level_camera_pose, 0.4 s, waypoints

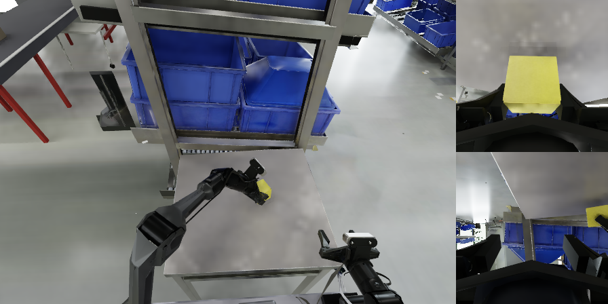R 320 706 281, -5 42 91, -100 -8 -2, 84. L 101 750 476, 61 76 25, -47 8 88, 55. Camera 814, -2 74 67, 100 3 0
R580677320495542591400492498084 L525687369561576525453508588055

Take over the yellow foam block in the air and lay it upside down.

R574675321485555582403477498084 L528672363572567517441548565044
